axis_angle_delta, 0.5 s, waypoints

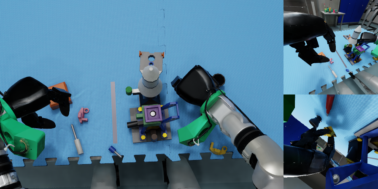R 386 -123 52, 38 -13 -91, 53 84 10, 11, tips -2 73 132, -1 91 129, -43 38 56. L 296 198 187, -18 -32 -93, -61 78 -15, 25, tips 10 -70 132, 9 -99 133, -37 -38 67. Camera 79 29 1040, 29 -2 -96, -7 -100 0

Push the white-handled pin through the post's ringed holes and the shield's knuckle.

right position: -0.2 -0.2 0.5; rotation: 0.91 0.32 -0.28 4.2; gripper: 0.0; thumb: 0.0 0.0 0.0; index: 0.0 0.0 0.0; middle: 0.0 0.0 0.0
left position: -0.2 -0.1 -0.7; rotation: 0.81 -0.58 0.00 3.2; gripper: 2.4; thumb: 0.0 -0.1 0.0; index: 0.0 0.1 0.0
